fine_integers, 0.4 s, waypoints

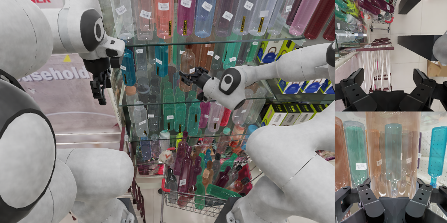R 656 -57 133, 76 64 0, -64 76 0, 64. L 316 252 280, -7 -1 -100, -100 0 7, 85. Camera -215 48 768, 68 -1 -74, -1 -100 0
65552,-5664,13307,-5493,15047,5484,6352,31640,25213,28040,21778,-21844,-624,8499

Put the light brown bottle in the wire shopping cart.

52478,-14380,12795,-6849,15829,6057,2399,31637,25213,28038,21777,-21844,-625,8500
